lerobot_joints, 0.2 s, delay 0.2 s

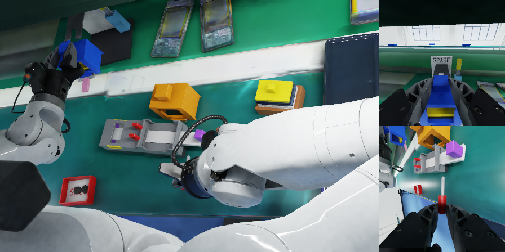R joints -16 -44 -28 -134 146 -9 -25, 184 76 86, 3 72 -69, -3 -69 -72, 15. L joints 66 -7 -22 -104 -74 -33 34, 487 432 141, 97 17 -16, 17 -98 0, 30. Camera 19 -339 817, 32 48 -82, 17 -88 -45
{"right_j1.pos": -15.6, "right_j2.pos": -43.5, "right_j3.pos": -28.0, "right_j4.pos": -134.2, "right_j5.pos": 145.7, "right_j6.pos": -8.8, "right_j7.pos": -25.1, "right_grip.pos": 19, "left_j1.pos": 65.9, "left_j2.pos": -6.7, "left_j3.pos": -22.0, "left_j4.pos": -104.2, "left_j5.pos": -74.1, "left_j6.pos": -33.0, "left_j7.pos": 34.3, "left_grip.pos": 38}

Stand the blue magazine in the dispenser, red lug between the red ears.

{"right_j1.pos": -15.6, "right_j2.pos": -43.5, "right_j3.pos": -28.0, "right_j4.pos": -134.2, "right_j5.pos": 145.7, "right_j6.pos": -8.8, "right_j7.pos": -25.1, "right_grip.pos": 0, "left_j1.pos": 66.3, "left_j2.pos": -6.4, "left_j3.pos": -21.6, "left_j4.pos": -105.5, "left_j5.pos": -73.0, "left_j6.pos": -33.6, "left_j7.pos": 35.6, "left_grip.pos": 0}
